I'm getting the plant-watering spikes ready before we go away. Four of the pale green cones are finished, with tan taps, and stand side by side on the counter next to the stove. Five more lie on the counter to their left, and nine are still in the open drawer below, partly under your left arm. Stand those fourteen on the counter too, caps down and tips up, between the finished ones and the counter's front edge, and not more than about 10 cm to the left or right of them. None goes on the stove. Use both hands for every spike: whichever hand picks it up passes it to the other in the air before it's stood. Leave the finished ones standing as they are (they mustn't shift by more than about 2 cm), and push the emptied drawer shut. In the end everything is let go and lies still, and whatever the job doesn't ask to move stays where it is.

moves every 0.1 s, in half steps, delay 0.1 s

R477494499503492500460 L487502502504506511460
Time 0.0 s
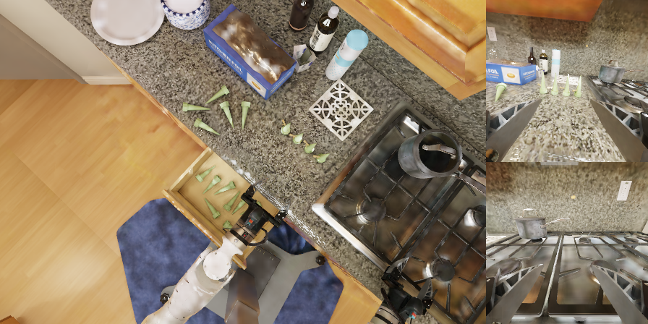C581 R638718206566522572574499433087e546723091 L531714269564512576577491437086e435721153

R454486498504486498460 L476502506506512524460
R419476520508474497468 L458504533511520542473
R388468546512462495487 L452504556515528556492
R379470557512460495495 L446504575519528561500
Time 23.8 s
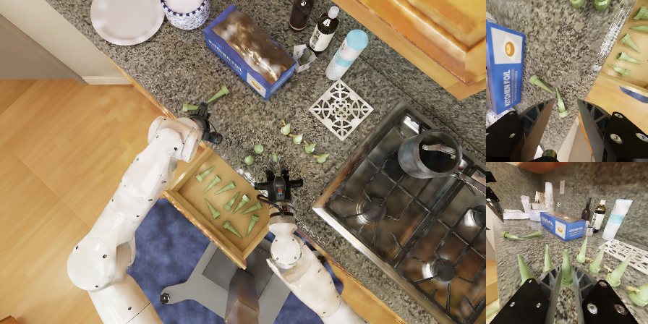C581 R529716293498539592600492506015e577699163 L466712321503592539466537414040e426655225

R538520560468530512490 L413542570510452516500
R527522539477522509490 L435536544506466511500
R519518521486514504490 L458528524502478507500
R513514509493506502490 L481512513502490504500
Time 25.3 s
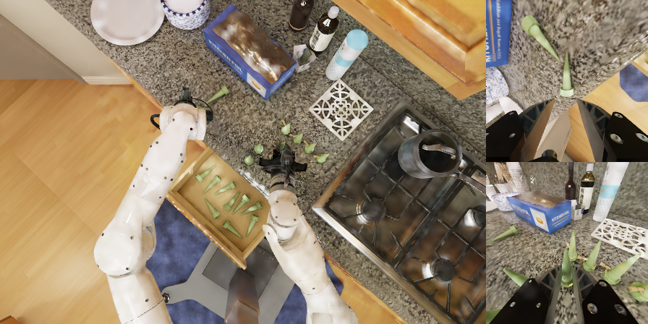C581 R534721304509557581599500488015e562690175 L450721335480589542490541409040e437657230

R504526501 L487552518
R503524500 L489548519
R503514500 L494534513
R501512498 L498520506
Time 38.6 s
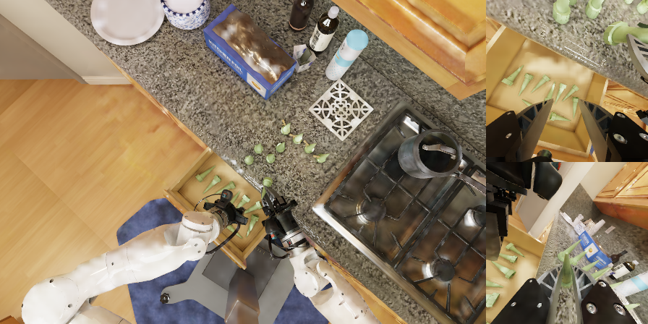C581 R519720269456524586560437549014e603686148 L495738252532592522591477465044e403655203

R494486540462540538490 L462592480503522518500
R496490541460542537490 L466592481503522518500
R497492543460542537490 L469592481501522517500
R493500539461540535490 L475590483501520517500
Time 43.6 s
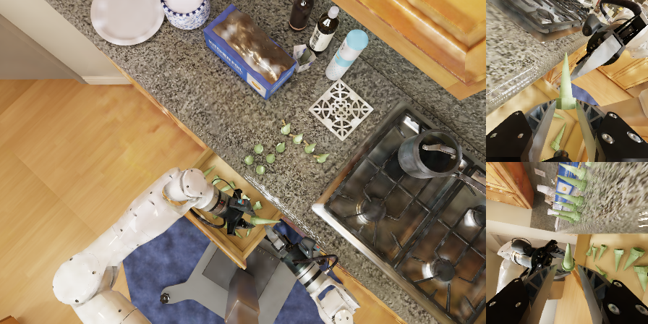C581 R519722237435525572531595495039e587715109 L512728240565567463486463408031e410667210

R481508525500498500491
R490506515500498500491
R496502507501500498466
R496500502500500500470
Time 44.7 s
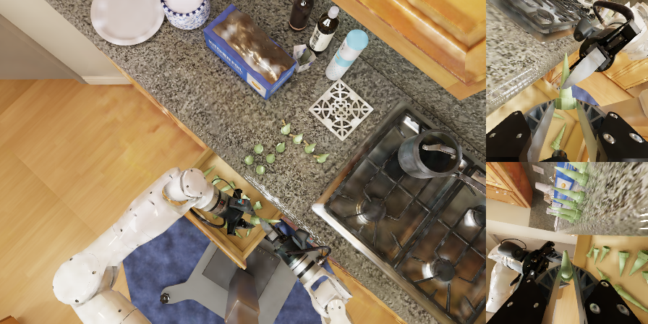C581 R516724241435525571531595495018e584717114 L512727240565567463486463408038e409666210

L475504505503486508500
R508498518499502489490 L466532500508476512500
R518498534498502477490 L463560494510466516500
R533486560497504461490 L464578490509466521500
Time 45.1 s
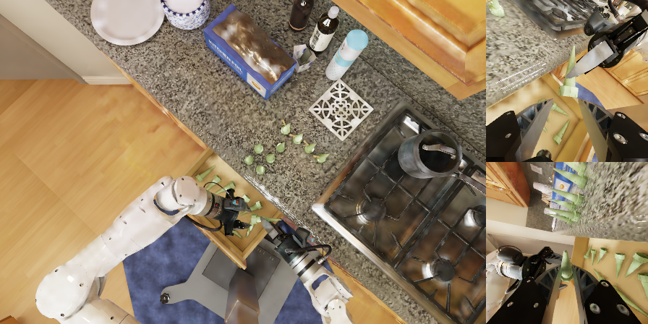C581 R517724244437529572536593494018e585716118 L507731242566572477503468405044e405660205

R547488580495506445490 L474578493508468518500
R549476590497506442490 L480576501508466518500
R550486591496506441490e487458621 L483578507508466518500
R550490591494506439490e476450619 L490576512508466518500
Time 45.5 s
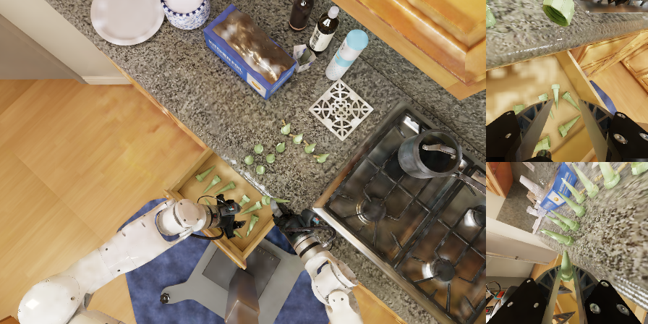C581 R526721260456553573569572489018e586710140 L502746245559581501532477408044e402654201

R550494591493508441490 L494574516507466517500
R552498593493508441490 L500572518507466517500
R552502593494506439490 L500572524508464518500
R552510587494508442490 L504568522510468516500
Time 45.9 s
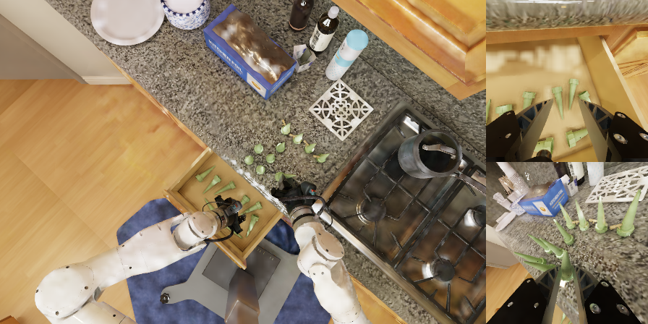C581 R536719279487569572592535483018e579697163 L501761251545587521559489420044e405661204

R550518583493508447490 L507564522508470515500
R537524556493506462490 L504548514504478511500
R526522531496504478490 L501532508502486507500
R515516513498502490490 L498516506502492504500e507526498
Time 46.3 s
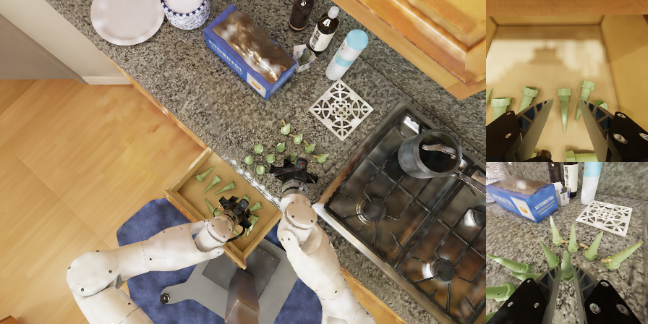C581 R543722294513571569598503478018e570685176 L503772255532589533573499432044e411674209

R505506504 L498508499e500514494
L496502502
hold
hold
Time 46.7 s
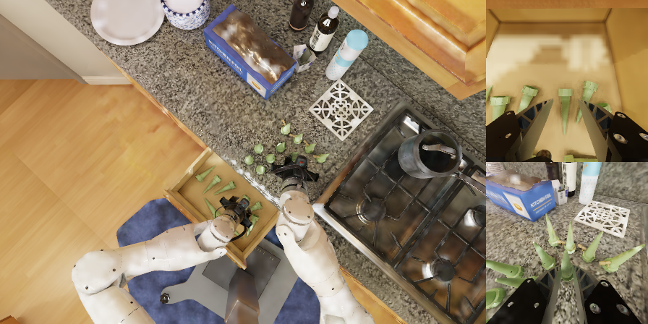C581 R544723295515571569597501478018e569684177 L503773255530589534575500433044e412678209

hold
R500512500 L503520508
R503524500 L511538518
R504530498501500498490 L512548516499502502500
R507526498 L510546516
R503516497 L506532511
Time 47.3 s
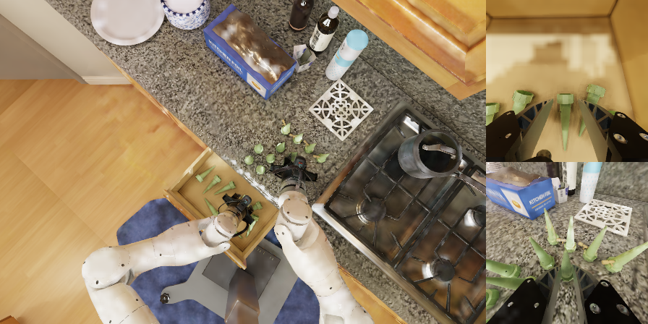C581 R544727295516570570598500478018e569685176 L505780258530589534574500433044e415682210

R501510498 L503520505
R504508498498500499522 L502510504500500500460
R504506498498500499522e507492501 L502506501500500500460
R501504498500500500517e507492501 L501502498500500500470
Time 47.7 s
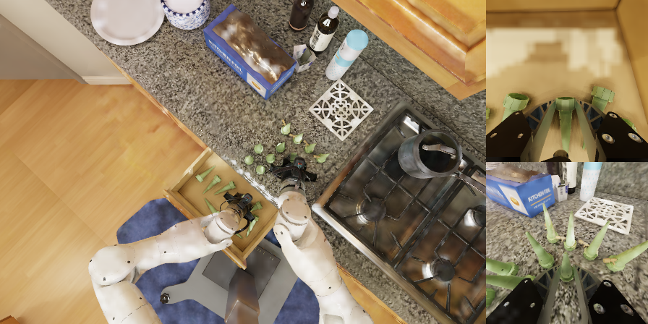C581 R544728295516570570598500478030e569685176 L506784260530589534574501433031e417685210

R506500500 L500502497500500500471
R501492490507494492500 L498488493497498497471
R496482480515486486500 L494476489494494495490
R486476458525472474500 L492450491488490490490
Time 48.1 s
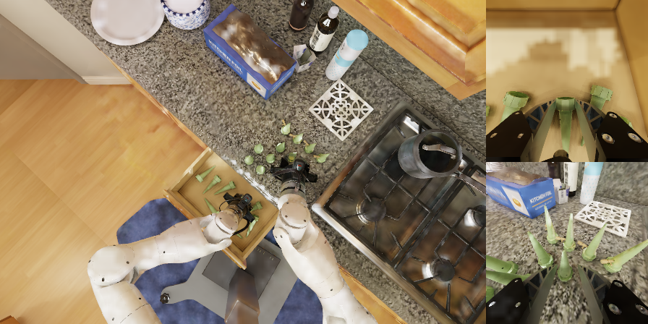C581 R545727294517567573598497481039e573685174 L505783259531589533575498434031e416683210

R475470444534462464500 L492432485482486487490
R460478433536458462500 L497420492483486486490
R454484431537456463500 L500418494483486486490
R455496429537456463500 L503420500483484486490
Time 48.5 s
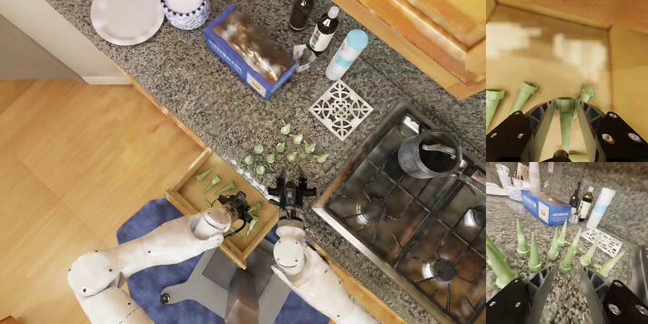C581 R542720284510542590596472502039e589689162 L503770256536590524581483444031e411674209

R455504429536458462500 L507420504483484486490
R455506432534460461500e543496450 L512420508483486486490
R457512434534460461500e535496456 L515420513483486486490
R457520434536460462500 L517424517483484486490
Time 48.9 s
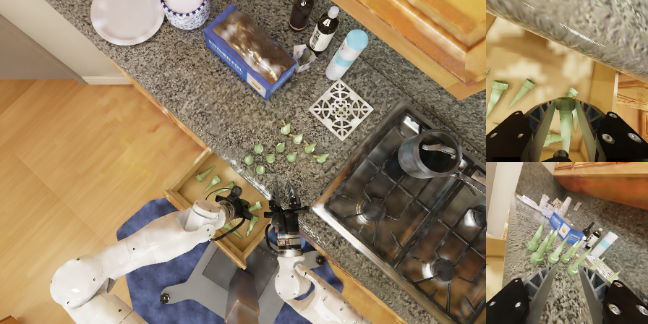C581 R533719270489514598580442517039e600687152 L505754255543589515584466457031e408667208

R460520436536460462500 L519426521484482488490
R463520439535462459500 L521426521484484488490
R466520441535462459500 L527424521483484486490
R468520443534464464500 L524430521483484486490
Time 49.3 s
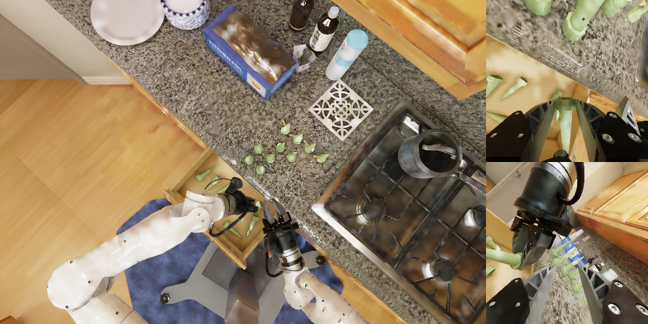C581 R522721257460493591553417517039e604685148 L509738258550586508584453474031e408665209

R474516448533468465500e505492497 L522434517485486487490
R482512463522478474500e504494495 L514452512491490492490
R496506480513488485500 L508468509494492495490
R499502492505494494500 L505486504
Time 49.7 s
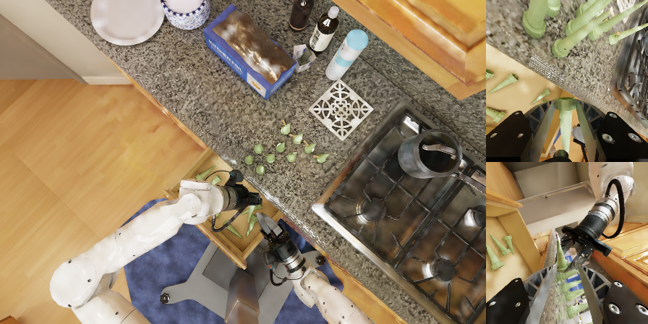C581 R516723247440486579531405507039e605683148 L513727260556583504582445486031e410666210

R504504498 L502494504
R504502498
hold
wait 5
R488502516499500502500
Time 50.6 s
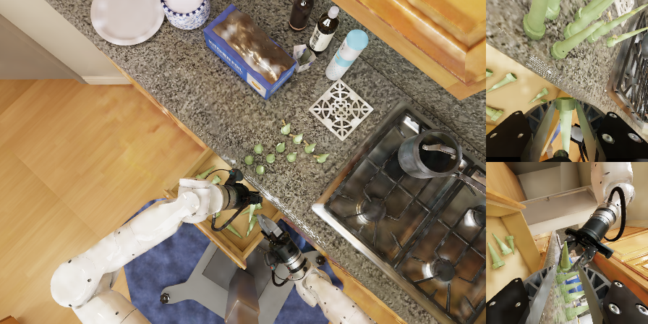C581 R516724246438486578529405507039e605682148 L513726260557582504582444488031e410666210

R474502533497500503500
R467500538
R471502536497500503500
R482500527499500502490
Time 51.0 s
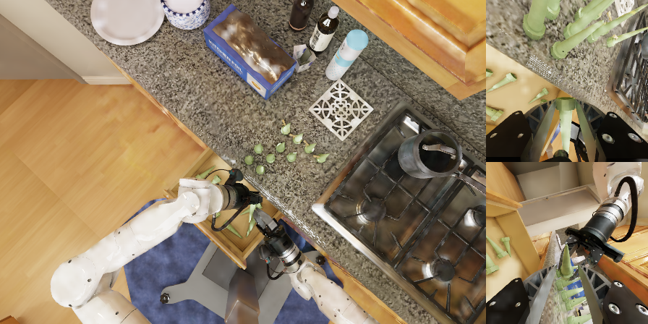C581 R512723252439486578531405508039e602684152 L513726260557582504582444488031e410666210

R490500515500500500490
R496502507498500499466
R495502503500500500470
R496502502500500500485
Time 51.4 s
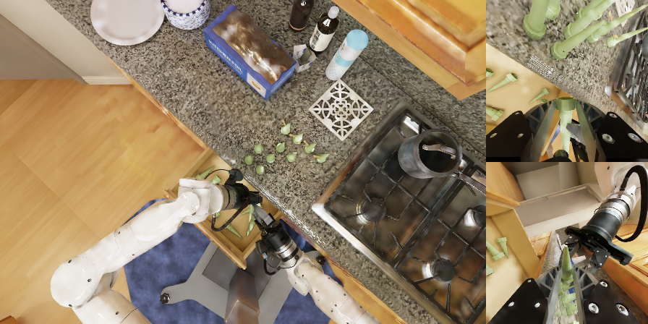C581 R510723255439487578531405508017e600684154 L513726260556582504582444488031e410666210

R497502500500500500485
R497500500500500500485
hold
L501500498501500498515
L501500498501500498515
R497502497 L490486496502504501512
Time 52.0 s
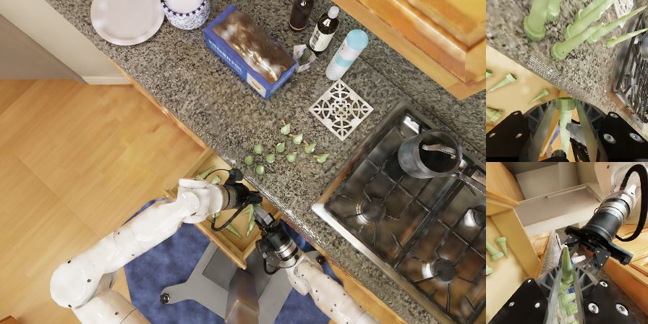C581 R510723256439486578532405508017e600685154 L514726260557582505582444488038e409665210

L474474499505506504500
R509498508491506508490 L454462495516514503500
R518498519483512514490 L440462480523524504500
R533490529471520525490 L460514470524526505500
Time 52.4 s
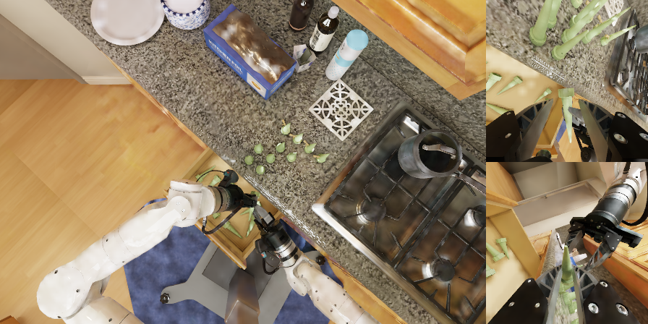C581 R511723257442488580535407512017e600685154 L507719259556582506581446477044e406660206

R545488536461528535490 L485566466523528507500
R548478533457532540490e513514469 L498594459518530507500
R545476528457530540490e513514469 L506592471519528506500
R545470528459530541490 L511594475520528504500
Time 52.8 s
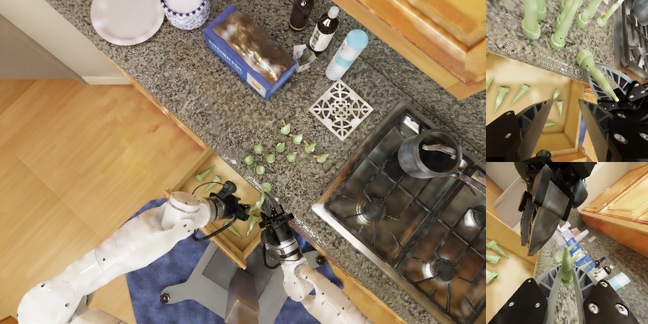C581 R521722264462502592561425527017e602686150 L504731255555583510575456451044e403654202

R545470528459530538490 L514592475520528504500
R542472534459530538490 L513592479520528507500
R541476538459532538490 L514592481522528506500
R530486545459532538490 L515592486520528504500
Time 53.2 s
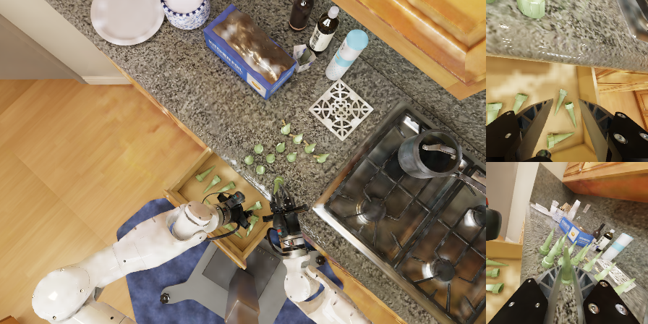C581 R531717271481525595585456528017e601687149 L508749252554583514564470429044e405660204

R526496552459530538490e449528543 L512592489519528506500
R522512554460530537490e438528547 L511586494519526506500
R521526550461530535490 L510584495519524506500
R512528535472522523490 L508560497513516503500
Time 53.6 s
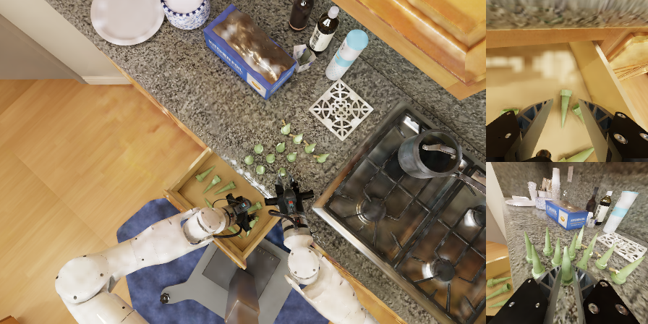C581 R534718281490549587598490517017e592691158 L512767251554582516548485414044e408670207

R512524523484514512490 L503540497507510504500
R505516510492506506490 L500518500504506501500
R505504504 L497508495
L494504498e498508493
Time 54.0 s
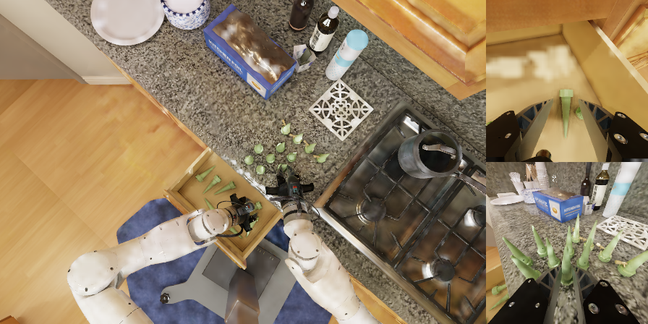C581 R535722285493557582600500509017e586692163 L514773251555582517543490410044e410675208

L493504499e498508493
hold
L497504500
L496504499
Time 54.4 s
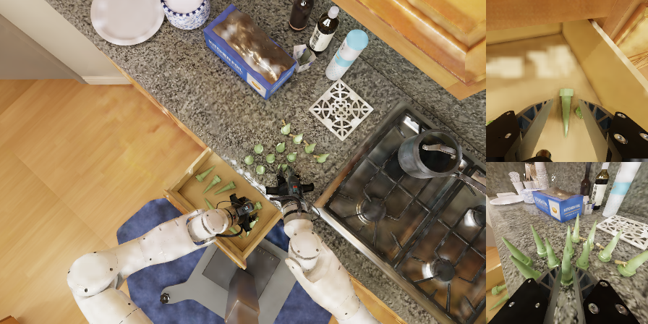C581 R535722285493558581600500509017e585692163 L513773251555582517543490410044e410675208

hold
hold
hold
hold
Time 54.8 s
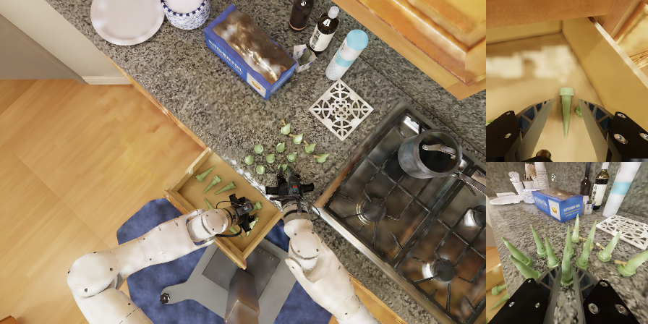C581 R536722285493558581600500509017e585692163 L513774251555582517543490410044e410676208

hold
R501512498 L513518503
R501524498 L525536508
R504530498501500498490 L529544509
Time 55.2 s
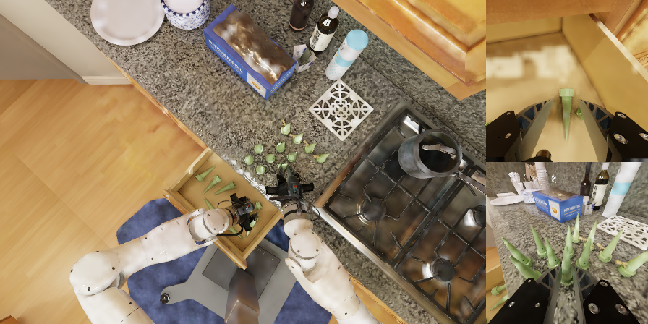C581 R535722285492557582600501509017e585692163 L515776251555582517542490410044e411678208

R506526500 L525544511
R504518498 L518530507
R501512498 L509518502
R503508500498500499524 L504508501499500502460
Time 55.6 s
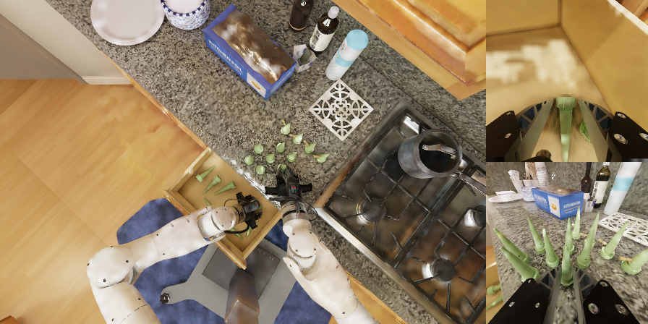C581 R536726285493557582600500509017e586693162 L519783253555582517543490410045e416685209

R501506498498500499524e507492501 L503504500499502502460
R498502499500500500517 L503502500500500500471
L501502498500500500471
R506494487508494494500 L495488493497494500471
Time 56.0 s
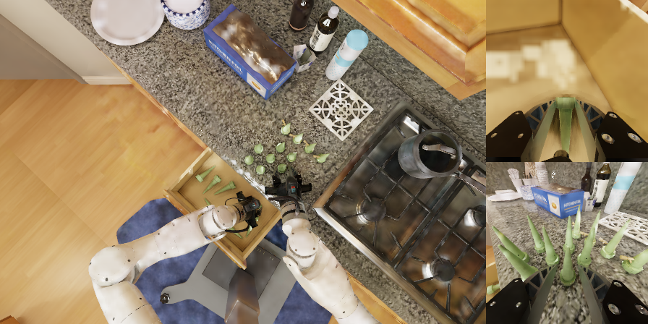C581 R535727285493557582600500509039e587692162 L519784253554583516543490410031e417685209

R505486476516490488500 L488472492494488500490
R502482452529482475500 L478442494490480502490
R495476432539474467500 L472422492487472502490
R494490418540472466500 L480410493487470502490
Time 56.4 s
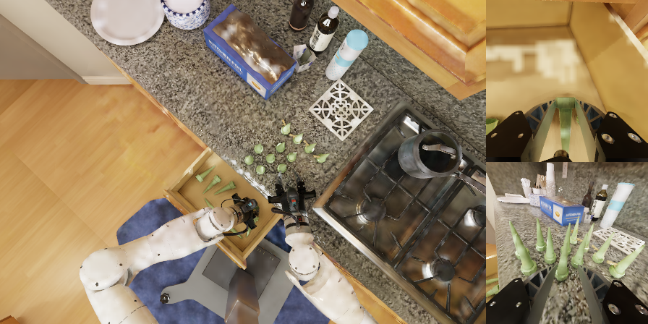C581 R539723279493543590597483516039e594692154 L515776252550585518554485417031e413681209

R489494419543470466500 L484410491485472503490
R484508417541472464500 L490406499487472502490
R481514418540472466500e529502433 L495406506489470504490
R474518420540472466500e519506442 L509406505487470502490
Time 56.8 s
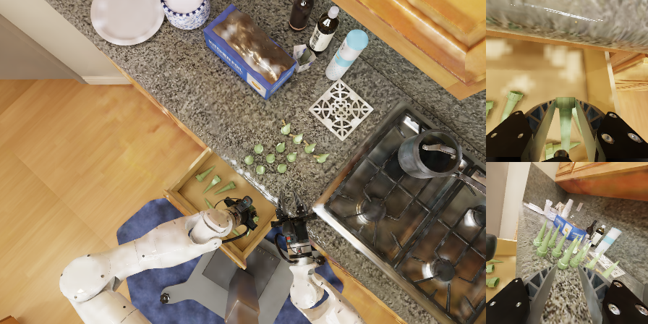C581 R537720263482515597584450523039e605691139 L510758251544588518573477435031e410673208

R475524425539474465500 L516406509487470502490
R467520431540474466500 L531408511487470502490
R465520433540476466500 L539410513489470501490
R464518437537478466500 L542418513489470501490
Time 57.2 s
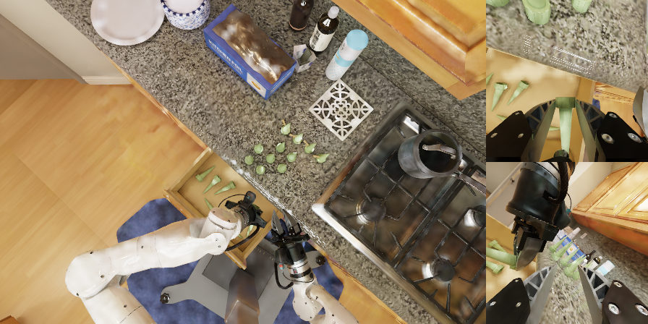C581 R530722248463491592562424517039e608691131 L514740251537592516586473457031e414674213

R466514441536478468500 L544424514489470504490e570522550
R477508459524484478500 L532446509493480502490
R490506475513490488500e499504492 L516466506496488499490
R496500489507494495500e499504492 L503488503497494500490
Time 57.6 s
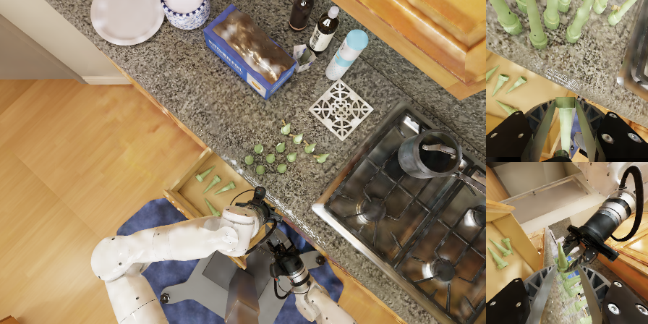C581 R524723237448479583544410505039e607692131 L521727252533593516593472475031e425677220

R505506497 L500496503e500488506
R503502500 Le499488504
hold
hold
